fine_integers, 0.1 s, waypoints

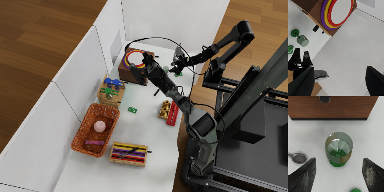R 272 -277 110, 71 1 -71, 0 -100 -1, 55. L 358 -49 362, 28 -74 -62, 64 -34 69, 64. Camera 206 568 1107, 15 -50 -85, -96 -29 0
27206,-27686,11023,-28954,-26,-11983,5484,35752,-4925,36221,20308,9326,-706,6361

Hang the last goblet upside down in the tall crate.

29167,-27884,9089,-29004,-107,-11981,6652,35705,-4967,36173,20347,9274,-710,6424
